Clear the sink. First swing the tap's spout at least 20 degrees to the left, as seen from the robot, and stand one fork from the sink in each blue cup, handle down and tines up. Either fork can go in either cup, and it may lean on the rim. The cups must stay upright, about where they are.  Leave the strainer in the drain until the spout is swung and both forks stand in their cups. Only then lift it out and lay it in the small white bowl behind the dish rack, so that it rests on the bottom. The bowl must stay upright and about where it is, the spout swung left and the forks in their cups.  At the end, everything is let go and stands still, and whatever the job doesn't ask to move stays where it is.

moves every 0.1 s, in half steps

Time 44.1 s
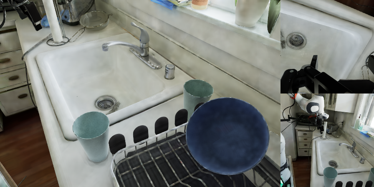C541 R403566417496596528424479562088e365470293

R545506493496500500460
R590510485490500499460
R641516477484498498460
R674518474480498498469
R686520476478496498479
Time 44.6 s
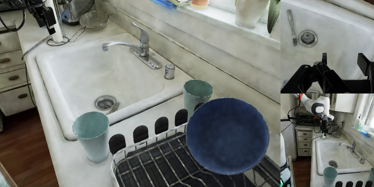C541 R420569413498597523424484563053e368469298

R687520478478496500487
R685520479478496500500
R685520481478496500500
R687520482476496499500
R687520482476494499500
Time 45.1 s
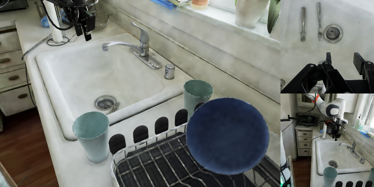C541 R450573407500599512424492565045e380468311

R678534491478494500500
R671546498480496500500
R639570515484496500500
R614588528488496501500
R574596546492496501500
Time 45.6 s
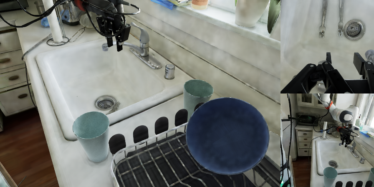C541 R477584406499600501424499565045e397473328

R550596562496496500500
R509566571
R473536580
R447508583
R433494583
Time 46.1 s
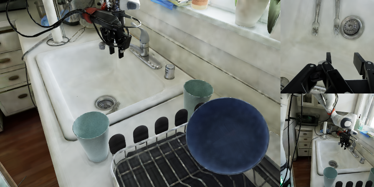C541 R474595418498600500422498562045e404478337

R431494581
R435494582
R445496585
R452498589
R462500596
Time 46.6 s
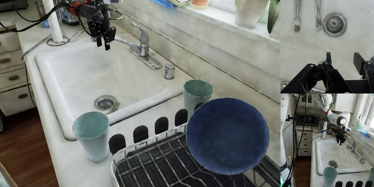C541 R460595433499600501422498562045e401479342

R467500601
R475500606
R482500609496504498500
R492500612496504498500
R500500615496504498500
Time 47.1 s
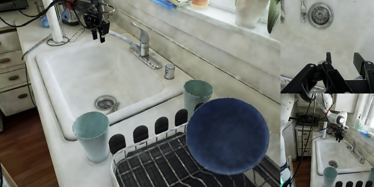C541 R453595451499600502422498562045e402485351

R510500618
R517500621
R524500615
R528500612
R526500581
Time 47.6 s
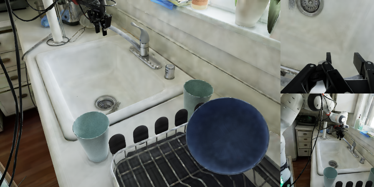C541 R453595470499600501422499562045e406496363

R523500553
R517498530
R514496516
R511490511
R507488509
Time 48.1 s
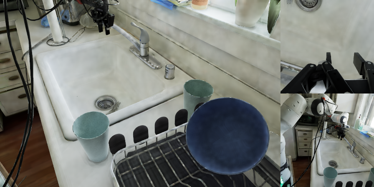C541 R456596474500600500423500563045e408503367

R502488504
R498492502
R496496498
R496500496
R499502494
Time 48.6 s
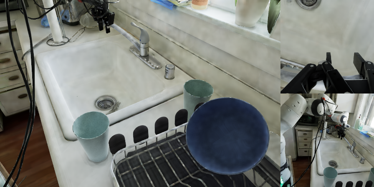C541 R456595475500600500423500564045e408504368

R499502494
R499502494
R499502494
R499502494
R498500496
R500498496
R500496498
R500496498
R500496498
R500496498
R500496498
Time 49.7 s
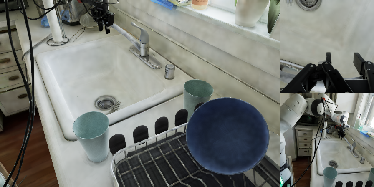C541 R456595475500600500423500564045e408503368

hold
hold
hold
hold
hold
hold
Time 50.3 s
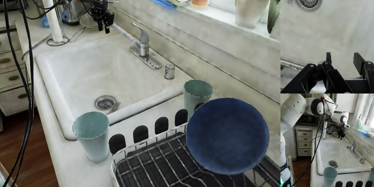C541 R455595474500600500423500564045e407503367

hold
hold
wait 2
R506512460
R513522419
R520532371
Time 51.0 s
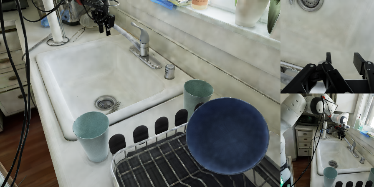C541 R457597472501600500423500564045e408501366

R521536337
R519534317498498500500
R514532308
R508534310
R506536314
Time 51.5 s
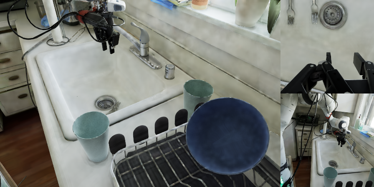C541 R464606440501600499424502564045e407487351

R507562336
R509586358500498500500
R508620408
R509646451
R513664487
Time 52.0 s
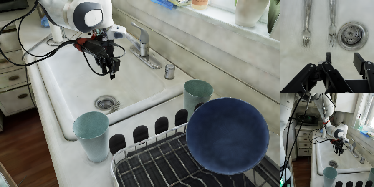C541 R465624417502600498424502565045e408485346

R521680508
R528672517
R534660522
R536610524
R533564526
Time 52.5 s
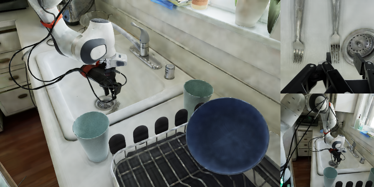C541 R465651416501600498424502564045e417498357

R532530523
R528510521
R524504517
R521506512
R517510510
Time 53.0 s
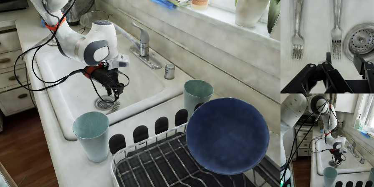C541 R468652419502600499423502564045e419501358

R510512505
R504510502
R498506500
hold
R496496500
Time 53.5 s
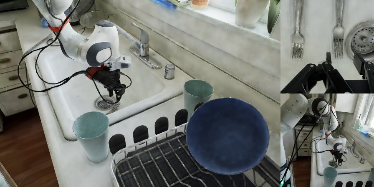C541 R469654419502600499423502564045e419503360

R496494500
R496494500
R496496500
R496496498
R496496500
R496496498
R496496498
R496496498
R496496498
R496496498
R496496498
R496496498
R496496498
R496498498
hold
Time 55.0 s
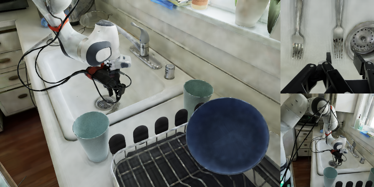C541 R469653419501600498423502564045e419503359

hold
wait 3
R504528502
R506556505
R507582507
R511602511502498500500
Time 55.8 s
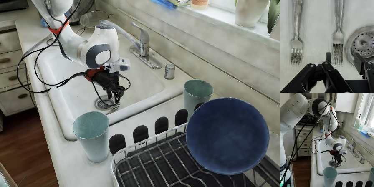C541 R467657417500600497423502564045e420504360

R516596518
R520586520
R520560522
R520540520
R520526520504500496500
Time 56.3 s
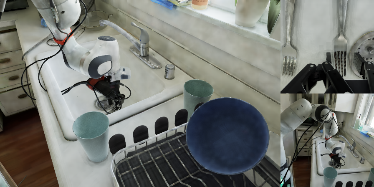C541 R467667417500600497422502563045e423512364

R518520518
R518518518
R516520516
R513520511
R509516507
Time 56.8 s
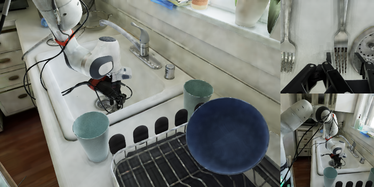C541 R468669419501600498422502563045e423514364

R506510503
R504504500
R504498500
R502494498
R500494498
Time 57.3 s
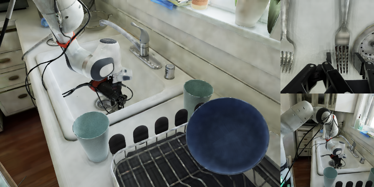C541 R469670420501600499422502563045e424515365

R498496496
R498496496
R498496496
R496496496
R496496498
R496496498
R496496498
R496496498
R496496498
R496496498
R496496498
R496496498
R496494498500500500460
R498494498500500500460
R498496498500500500460
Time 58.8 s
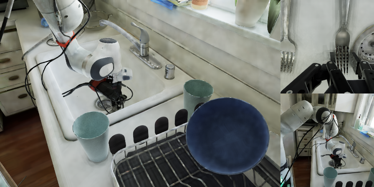C541 R469669420501600499422502563028e424515365

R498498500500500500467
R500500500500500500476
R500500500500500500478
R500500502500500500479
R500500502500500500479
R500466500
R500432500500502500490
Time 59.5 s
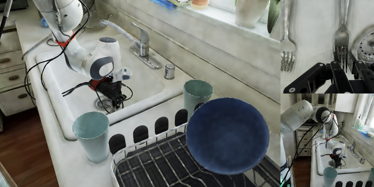C541 R469668420501600499422502563022e423512364

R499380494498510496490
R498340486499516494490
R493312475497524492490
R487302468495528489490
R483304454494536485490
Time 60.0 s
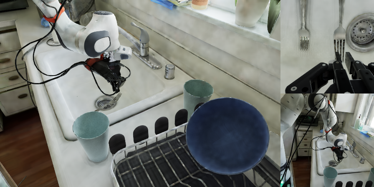C541 R471644420505600499427504568015e415497357

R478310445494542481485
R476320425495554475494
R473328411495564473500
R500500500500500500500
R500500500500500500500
